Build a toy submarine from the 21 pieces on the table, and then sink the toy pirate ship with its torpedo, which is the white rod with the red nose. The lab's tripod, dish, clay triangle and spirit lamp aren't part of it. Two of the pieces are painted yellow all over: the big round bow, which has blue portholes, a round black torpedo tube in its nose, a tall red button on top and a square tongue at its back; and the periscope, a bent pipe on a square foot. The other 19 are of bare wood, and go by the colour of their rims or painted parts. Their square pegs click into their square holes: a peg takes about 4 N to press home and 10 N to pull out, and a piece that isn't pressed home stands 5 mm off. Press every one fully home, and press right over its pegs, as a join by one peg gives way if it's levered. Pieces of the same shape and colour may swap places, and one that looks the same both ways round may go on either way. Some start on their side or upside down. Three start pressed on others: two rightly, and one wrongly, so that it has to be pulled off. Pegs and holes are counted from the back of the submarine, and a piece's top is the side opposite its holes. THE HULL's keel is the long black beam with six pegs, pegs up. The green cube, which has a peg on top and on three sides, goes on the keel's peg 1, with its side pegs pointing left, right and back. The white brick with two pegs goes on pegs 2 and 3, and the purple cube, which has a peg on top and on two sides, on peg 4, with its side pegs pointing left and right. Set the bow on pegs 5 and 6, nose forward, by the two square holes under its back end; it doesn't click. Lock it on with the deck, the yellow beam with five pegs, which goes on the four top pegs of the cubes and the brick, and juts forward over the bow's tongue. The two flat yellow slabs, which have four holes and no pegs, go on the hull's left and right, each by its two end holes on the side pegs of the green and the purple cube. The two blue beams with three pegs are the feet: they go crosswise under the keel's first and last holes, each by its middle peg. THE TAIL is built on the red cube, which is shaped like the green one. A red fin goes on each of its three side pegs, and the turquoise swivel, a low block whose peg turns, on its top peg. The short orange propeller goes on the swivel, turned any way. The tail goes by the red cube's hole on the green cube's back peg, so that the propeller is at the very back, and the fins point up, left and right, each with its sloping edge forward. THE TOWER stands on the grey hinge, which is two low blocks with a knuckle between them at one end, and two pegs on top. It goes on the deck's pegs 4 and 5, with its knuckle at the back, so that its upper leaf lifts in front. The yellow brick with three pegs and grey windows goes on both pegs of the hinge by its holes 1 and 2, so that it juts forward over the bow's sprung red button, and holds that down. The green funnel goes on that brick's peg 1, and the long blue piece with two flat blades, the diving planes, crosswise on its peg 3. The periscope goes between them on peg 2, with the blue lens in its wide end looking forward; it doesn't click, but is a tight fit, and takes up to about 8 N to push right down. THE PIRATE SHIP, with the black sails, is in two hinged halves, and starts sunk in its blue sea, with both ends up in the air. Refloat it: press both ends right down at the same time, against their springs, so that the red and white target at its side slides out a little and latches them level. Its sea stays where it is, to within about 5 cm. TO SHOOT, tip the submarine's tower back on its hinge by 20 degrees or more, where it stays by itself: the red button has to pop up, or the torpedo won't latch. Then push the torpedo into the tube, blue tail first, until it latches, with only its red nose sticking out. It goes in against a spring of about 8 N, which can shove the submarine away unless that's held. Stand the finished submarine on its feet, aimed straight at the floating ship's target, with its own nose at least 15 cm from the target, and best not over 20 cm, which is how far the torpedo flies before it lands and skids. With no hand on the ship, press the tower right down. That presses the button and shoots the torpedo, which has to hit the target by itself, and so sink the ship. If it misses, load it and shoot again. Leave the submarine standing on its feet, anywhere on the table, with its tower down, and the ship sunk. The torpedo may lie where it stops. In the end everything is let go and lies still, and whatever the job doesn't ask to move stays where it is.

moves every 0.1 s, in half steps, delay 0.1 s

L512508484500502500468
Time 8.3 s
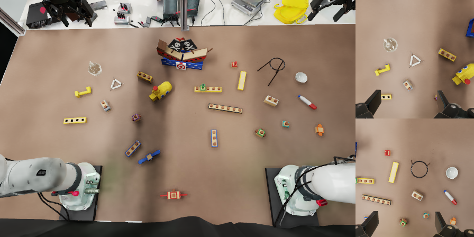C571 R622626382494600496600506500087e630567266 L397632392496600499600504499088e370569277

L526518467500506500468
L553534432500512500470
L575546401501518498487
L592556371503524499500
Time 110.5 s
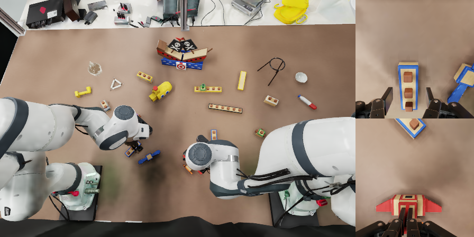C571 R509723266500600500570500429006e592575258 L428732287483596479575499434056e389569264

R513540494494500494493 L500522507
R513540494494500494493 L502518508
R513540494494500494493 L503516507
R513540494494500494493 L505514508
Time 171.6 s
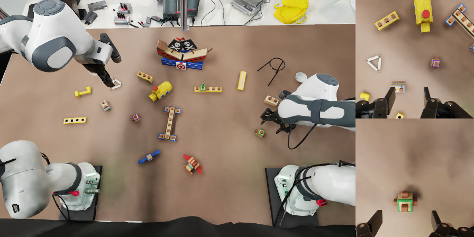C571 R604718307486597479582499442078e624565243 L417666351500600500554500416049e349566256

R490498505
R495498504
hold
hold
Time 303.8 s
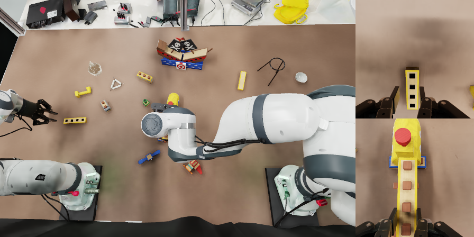C571 R477713310505597525598500483031e576590270 L324716327526597501495500600036e353566260

R490514505
R488508504
R488504504
R488502504
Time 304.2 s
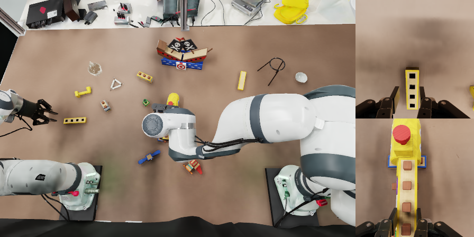C571 R477715310505597525598500483031e575591270 L324716327526597501495500600036e353566260

R488502504
R488504504
R488504504
R492506502
R494508501
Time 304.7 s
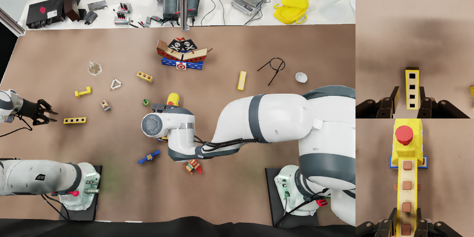C571 R476715311504597525598500483031e575592270 L324716327526597501495500600036e353566260

R500510500
R503510499
R503508499
R503508499
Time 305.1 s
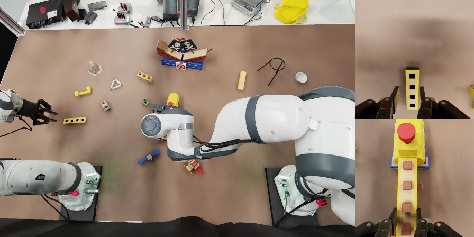C571 R475717311505597526599500483031e573593270 L324716327526597501495500600036e353566260

R504510500
R506514499
R506518499
R506522499
R506528499
R507532497
R508536498
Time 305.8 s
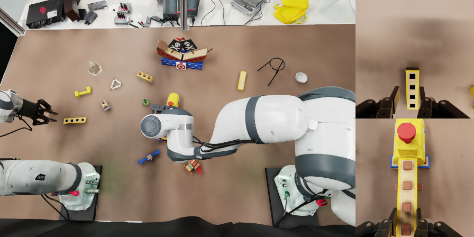C571 R475717311505596526598500483031e573593270 L324716327526597501495500600036e353566260

R507536497
R507536497
R507536497
R508536498
R507536497
R507534497
R507536497
R507536497
R507534497
R507534497
R508540498497500498490
R509546496
R509550496
R510554495
R510560495
R512564496
R513568494495500497490
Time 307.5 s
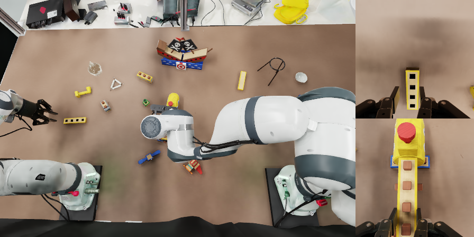C571 R475717311505596527598500483031e573593270 L324716327526597501495500600036e353566260

R513572494493500496490
R514576493493500496490
R516578494493500496490
R500500500500500500490
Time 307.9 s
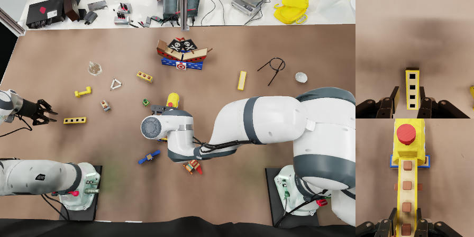C571 R475718311505596527598500483032e573594270 L324716327526597501495500600036e353566260

hold
hold
hold
Le499500502
Le500500500
Le500500500
Le500500500
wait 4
L504512500500500500520
L509524501500500500520
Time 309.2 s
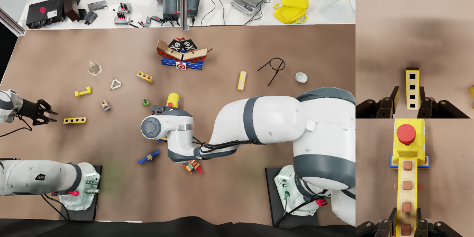C571 R475718311505596527598500483031e573594270 L324716327526597501495500600036e353566260

L513536501500500500519
L518546505500500500506
L518550505
L517550504
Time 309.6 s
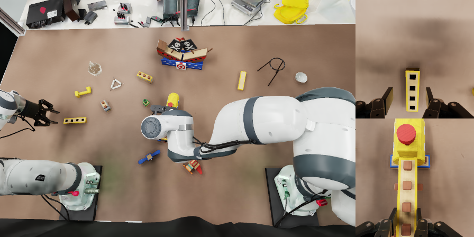C571 R475718311505596527598500483031e573594270 L326719327526597501494501600056e353566263

L517548504
L516544505502504501500
L513540506
L512538508
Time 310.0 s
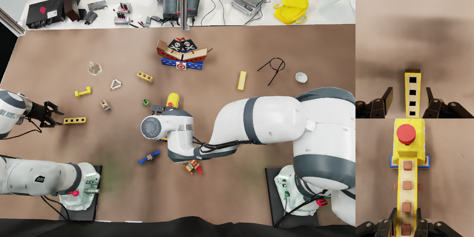C571 R475718311505596527598500483031e573594270 L328725327526597500494501600056e354567271

L510536506
L509534508
L508532510
L507530512
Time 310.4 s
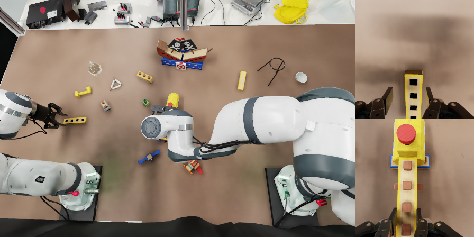C571 R475718311505596527598500483031e573594270 L330729326526597500494501600056e355569276

L501522513
L501520513
L500520514
L501520513
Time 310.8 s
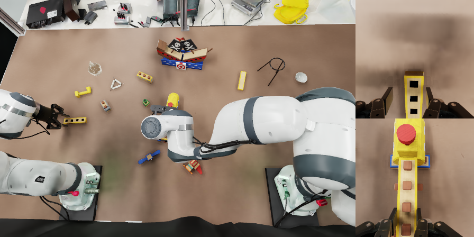C571 R475718311505596527598500483031e573594270 L331732326526597500495502600056e356570280

L501520513
L500518512
L500516512
L498514511
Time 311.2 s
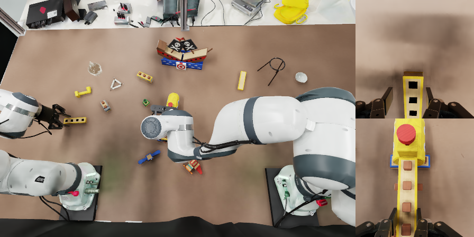C571 R475718311505596527598500483031e573594270 L332734326526597500495502600056e357571282

L497510512
L495508511
L495508511
L495508511504502500460
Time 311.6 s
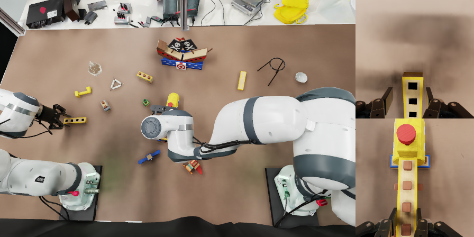C571 R475718311505596527598500483031e573594270 L332734326526597499495502600056e357571283

L497508508503502499460
L497506505502502501460
L498504503500502500463
L497500501500500500469
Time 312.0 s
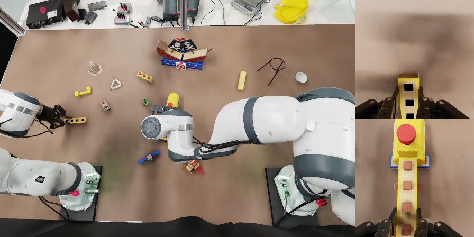C571 R475718311505596527598500483031e573594270 L332735327526597501496500600031e357572285

L497500501500500500469
L497500501500500500469
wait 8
R500500500
hold
hold
R500498500
R500498500500500500518
R500498500500500500518
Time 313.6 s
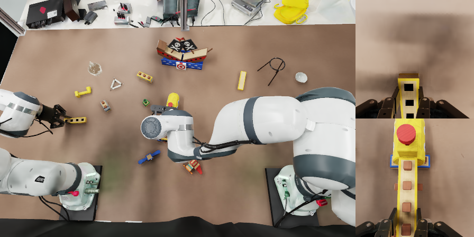C571 R475718311505596527598500483031e573594270 L331735328526597501496500600031e357572285

R500498500500500500518
R500498500500500500512
R497492501
R496488500
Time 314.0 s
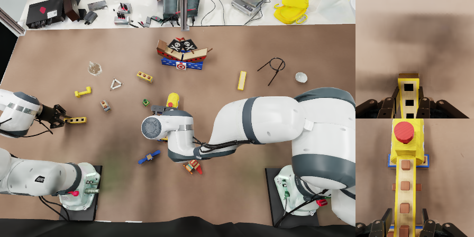C571 R476720311506596527598499483049e572594270 L331735328526597501496500600031e357572285

R496488500
R497490498
R499492497
R502494497
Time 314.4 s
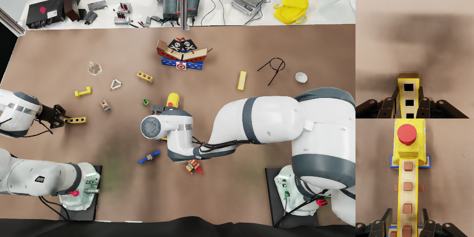C571 R475719311505596527598500483049e572594270 L331735328526597501496500600031e357572285

R503496495
R505496496 L501478498
R505496496 L501456498
R503474492 L532422499501508498490
R503452488 L569388506504512493490
